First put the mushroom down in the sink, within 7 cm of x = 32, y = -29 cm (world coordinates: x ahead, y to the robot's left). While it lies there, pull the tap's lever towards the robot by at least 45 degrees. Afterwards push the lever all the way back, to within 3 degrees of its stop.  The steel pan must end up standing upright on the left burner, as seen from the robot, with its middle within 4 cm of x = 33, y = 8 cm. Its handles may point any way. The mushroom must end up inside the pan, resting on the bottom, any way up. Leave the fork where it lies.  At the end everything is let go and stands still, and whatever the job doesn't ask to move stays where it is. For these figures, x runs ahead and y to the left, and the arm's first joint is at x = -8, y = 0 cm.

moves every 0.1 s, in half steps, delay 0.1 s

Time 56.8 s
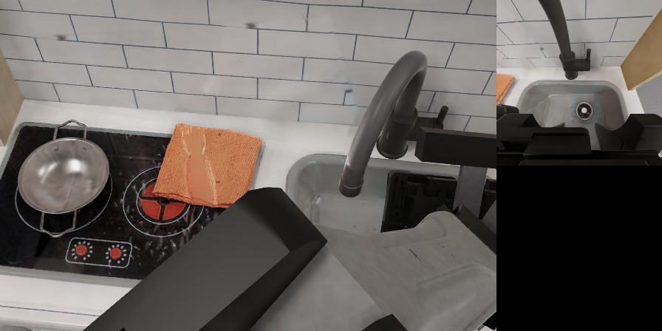C556 R547648326503569573600505492062

R517494504499502494500
R512496502
R508500501
R506500501
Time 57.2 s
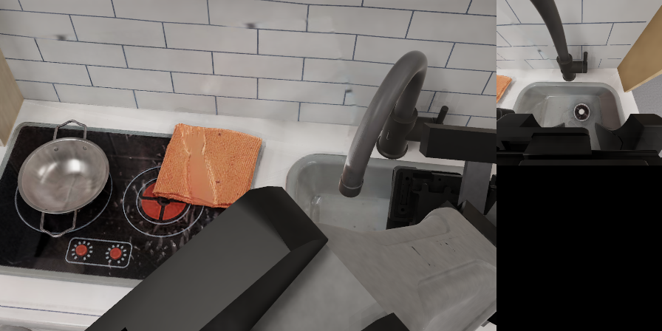C556 R548648327505569573600503491062

hold
hold
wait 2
R503516518
R507530531
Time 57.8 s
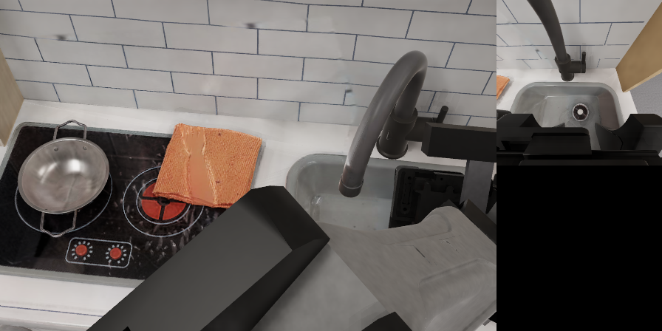C556 R549648327505569572600502491062

R505532534
R502532528
R503524522
R509516521
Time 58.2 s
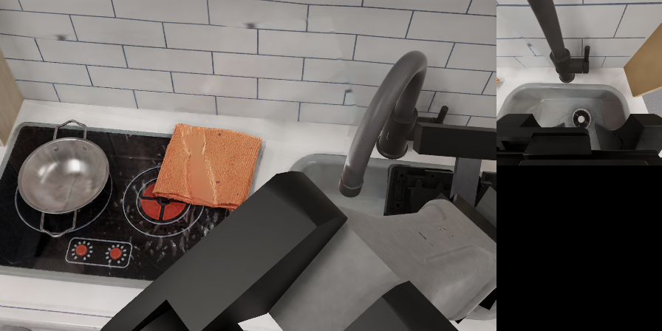C556 R549654331504570571600503492062

R511510517
R506510513
R506510511
R504512512
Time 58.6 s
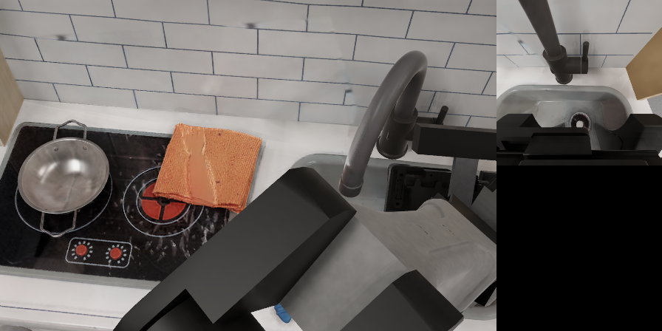C556 R550657333505569572600502492062

R502514512
R501514510
R501510510
R503504508
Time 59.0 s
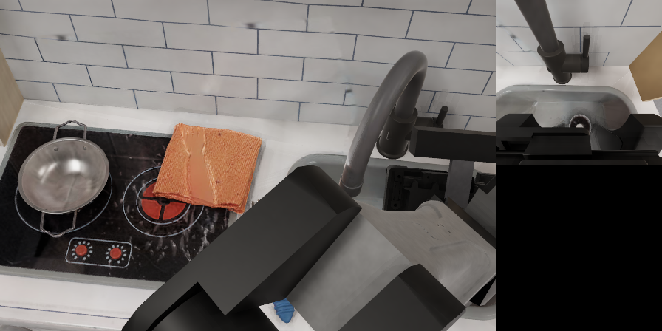C556 R550659335505570572600502492062

R503500506
R503498504
R501496504
hold
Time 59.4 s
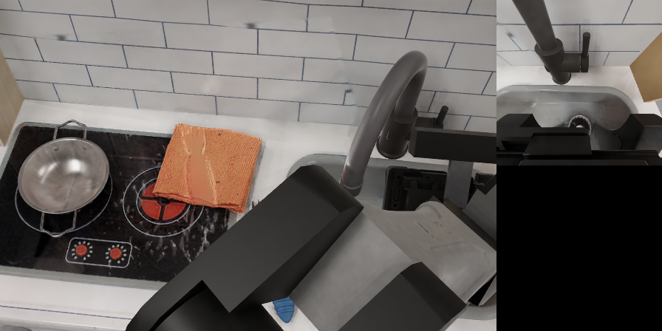C556 R550660335505569572600502492062

hold
R500498502502502500484
R500498502500502500484
R500498500500502500484
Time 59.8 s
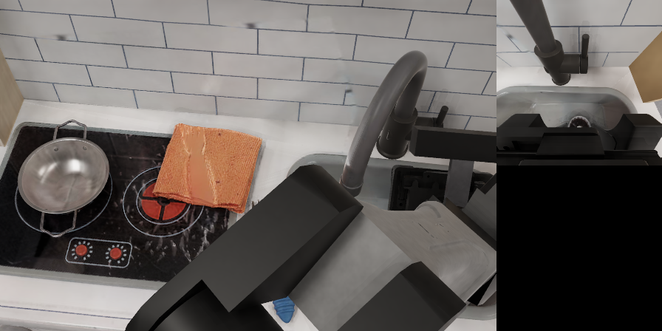C556 R550660335506569572600502491047

R498500498500500500492
R498498498500500500482
R498498498500500500483
R498496498500500500461
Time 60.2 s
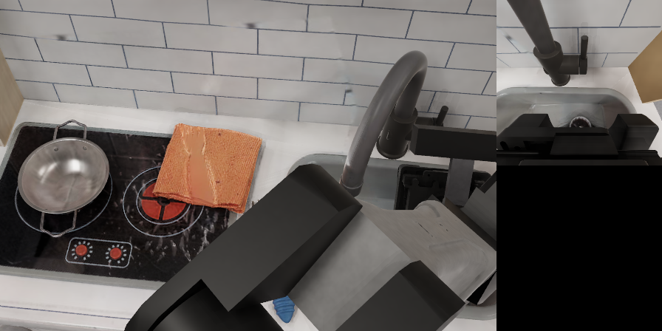C556 R551660336506569572600501490040

R498494498500500500461
R496460488500500500461
R495426479
R485390452
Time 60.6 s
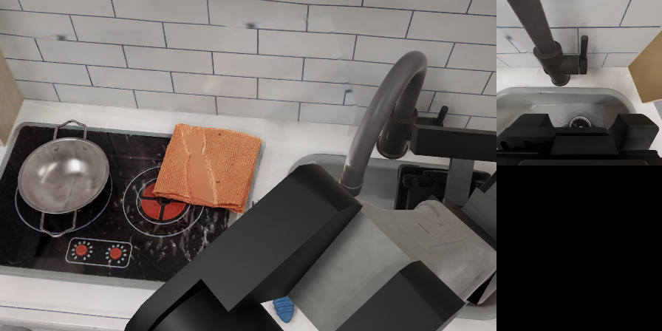C556 R550659335506569572600502490040

R478362432
R466362406
R454382392
R430420407499496506490
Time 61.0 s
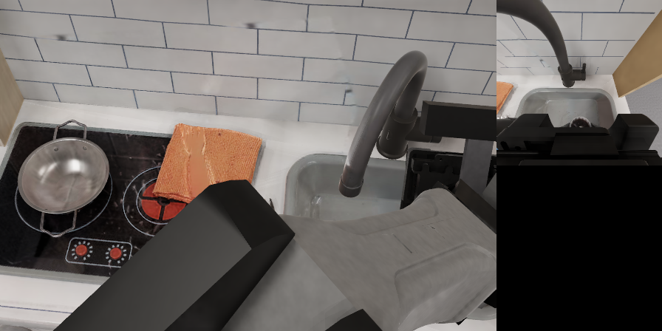C556 R548640327509568573599499489040

R413448430497494508490
R404462451497492508490
R425474469497492508490
R423472483501492506490
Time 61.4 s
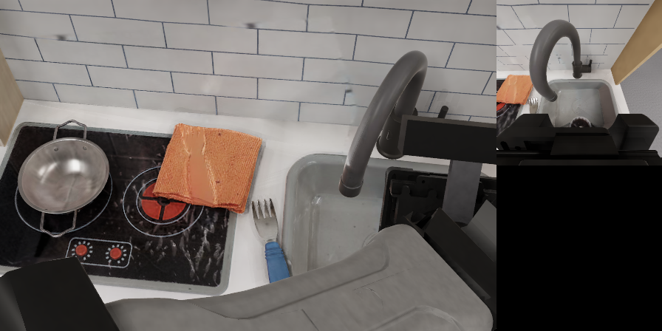C556 R538631315509569572599500488040

R418472494501494504490
R400474492
R424472495
R431472496
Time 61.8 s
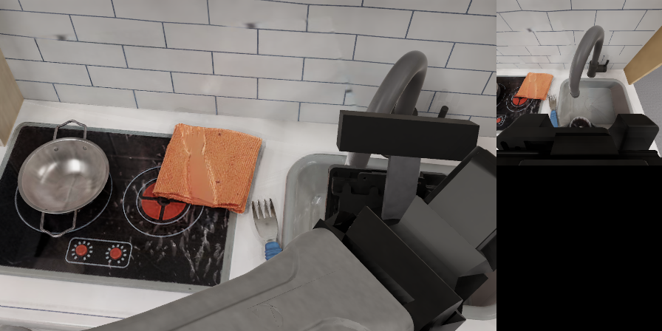C556 R526627315505569572600501492040

R429478496
R414482494
R433482498
R440480505
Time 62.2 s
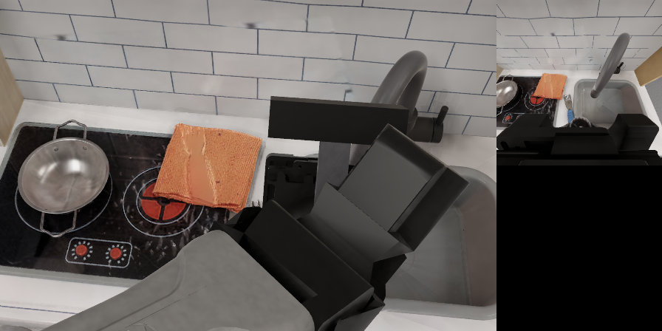C556 R513625316503569572600502494040

R439486509502506500490
R425488511500508500490
R439488509
R446486516502508498490
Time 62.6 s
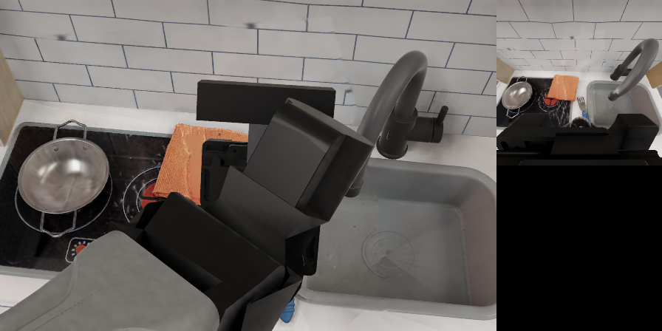C556 R501623318503570572600502495039

R449488522502510498490
R435492528502508498490
R447492522502506500490
R453492523504508499490
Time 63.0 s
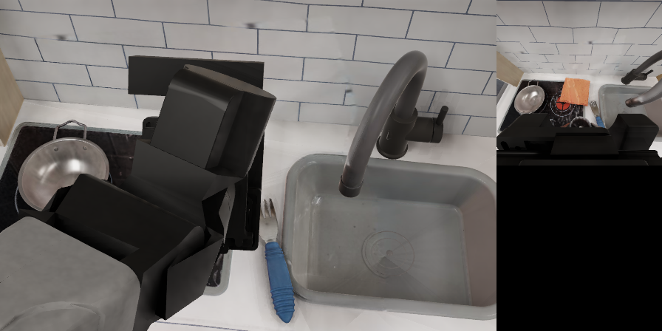C556 R490622323503570571600501495039

R453492527504510499490
R438492533504508497490
R449494526502506500490
R454496529502508500490
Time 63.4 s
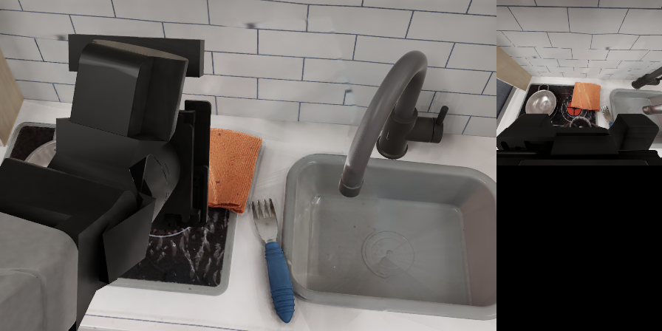C556 R480622328503570572600501495039

R455496535500510500490
R444496545502510500490
R453488539504506499490
R455484541506508499490
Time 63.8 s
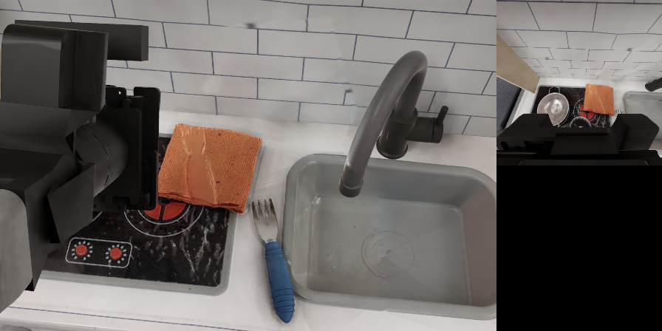C556 R469623332503571570600501495039

R456482543506510499490
R443484551506508499490
R451486541504506499490
R457502539504508499490
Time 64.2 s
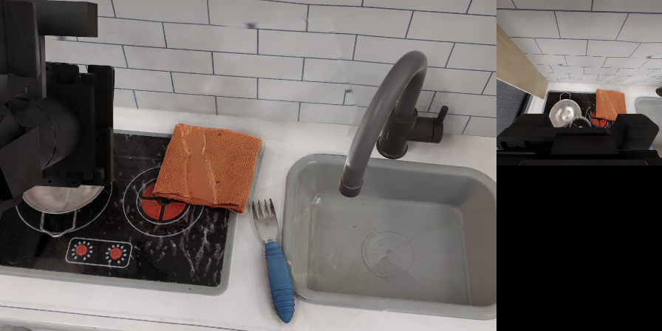C556 R459623338504570571600500495039

R457516539504508499490
R470514531504508499490
R475524526
R489528522506506501490
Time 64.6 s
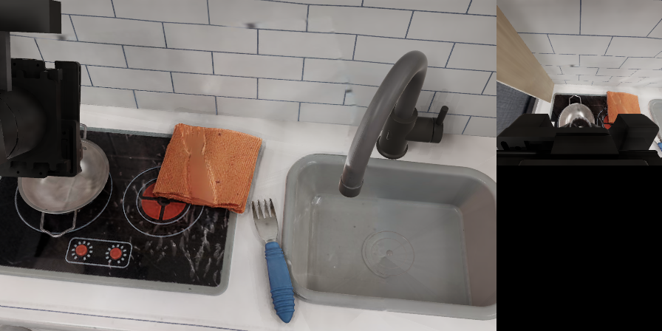C556 R452627342505571570600499494039

R499536520506506501490
R501548510
R502548502
R502532500
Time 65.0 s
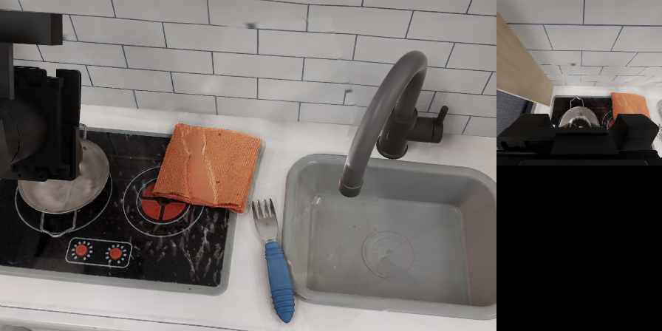C556 R451633344506570571600500491039

R501522504
R501518504
R500522502
R501528496
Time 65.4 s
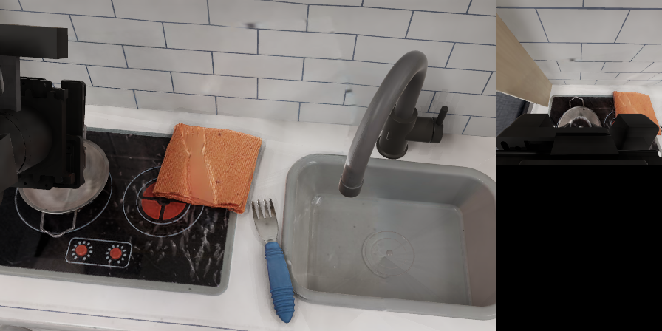C556 R451636345507569572600500491039

R501528496
R501526496
R502524498
R502518498
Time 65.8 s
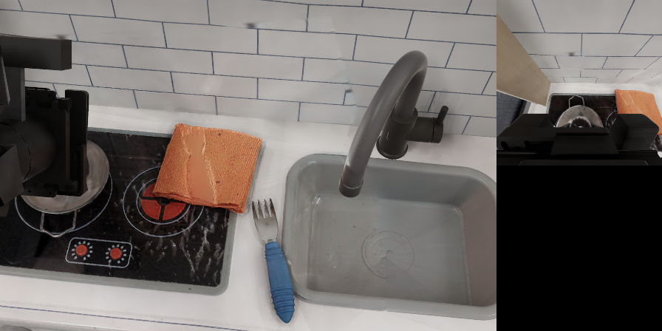C556 R451639345507569572600500491039

R501512496
R501508496500500498516
R501508496500500498516
R501508494498500498515
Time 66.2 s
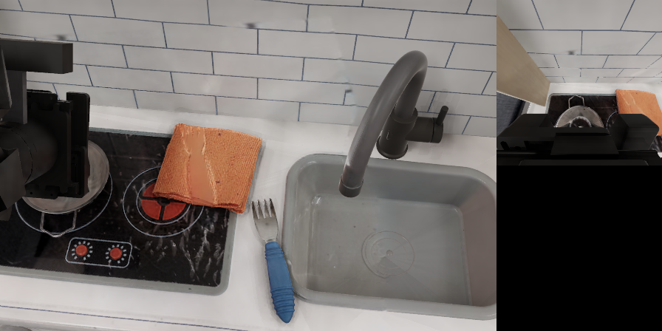C556 R451640345507569572600500491046

R501508494
R503510493
R501508494
R501506496
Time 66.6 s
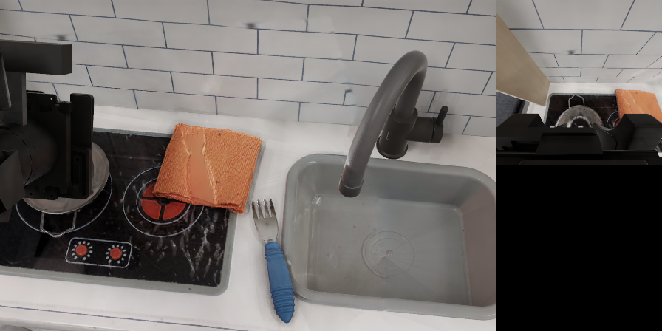C556 R451640345507569572600500491053

R502504498
hold
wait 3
R499470494
R500438488
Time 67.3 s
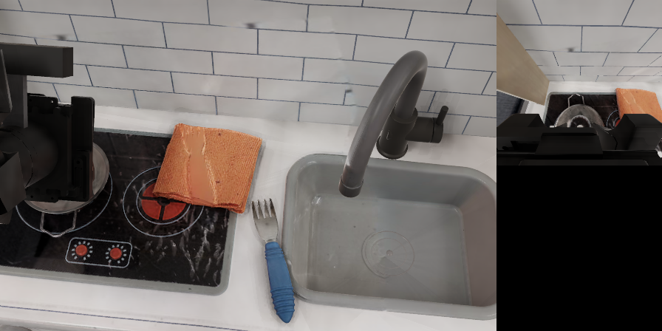C556 R451641344507569572600499491053

R497402466500500500506
R493366454506500501506
R490362447508500503508
R491382439506500501505
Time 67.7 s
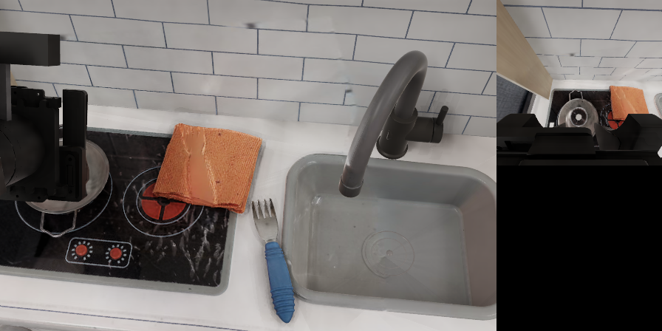C556 R451630339507570571600499491060

R497432452
R499472466494502501500
R502490484494502501500
R501488492
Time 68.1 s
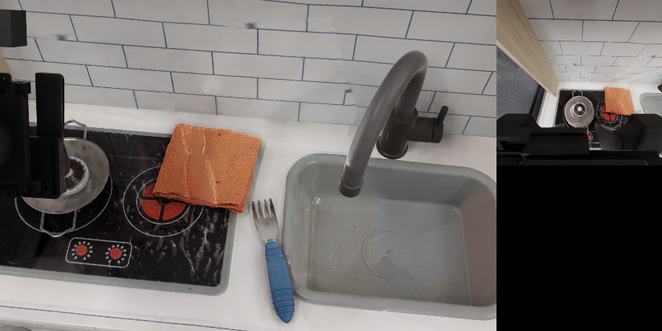C556 R450620333507568573600499492064

R500482498
R500482500
R498480502
R499480504
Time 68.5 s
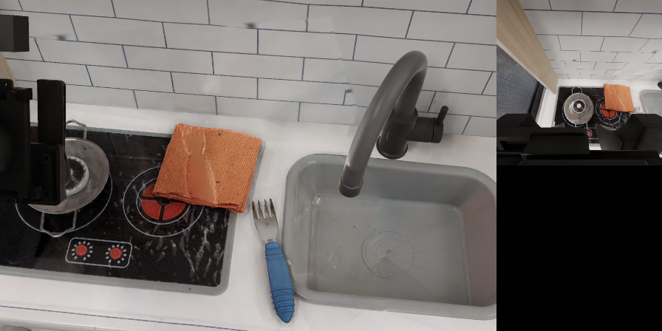C556 R450621331507570571600499492064

R499482504
R500488502
R500494502
hold
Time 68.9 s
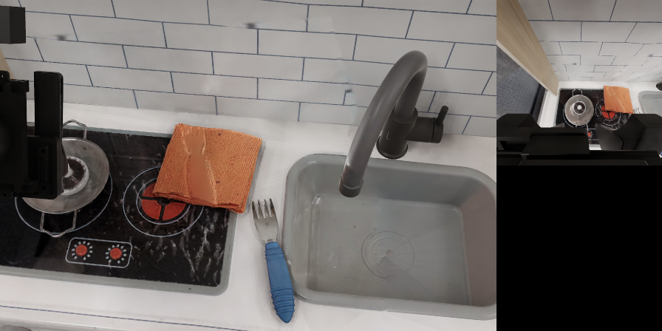C556 R450618332507569572600500491064

hold
hold
hold
hold
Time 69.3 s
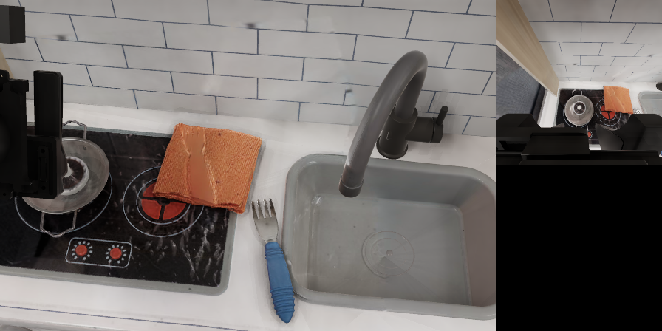C556 R450618332507569572600500491064

hold
hold
hold
hold
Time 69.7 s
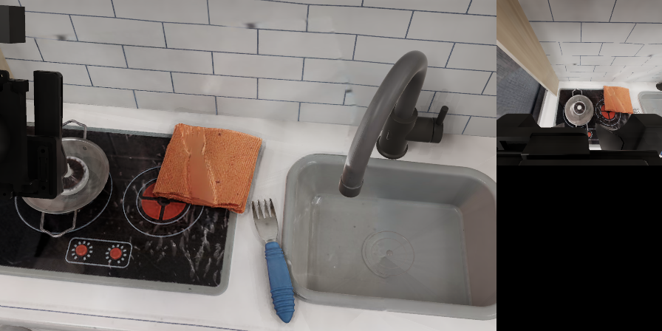C556 R450618332507569572600500491064

hold
hold
hold
hold
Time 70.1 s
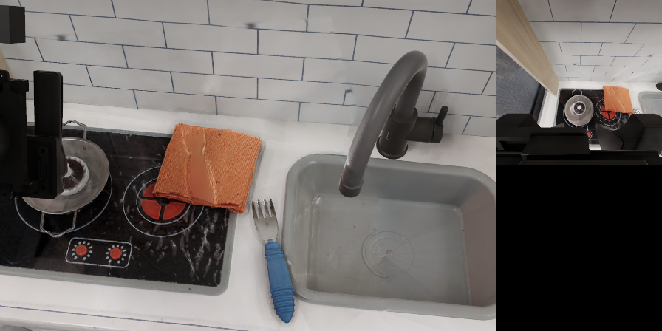C556 R450618332507569572600500491064

done
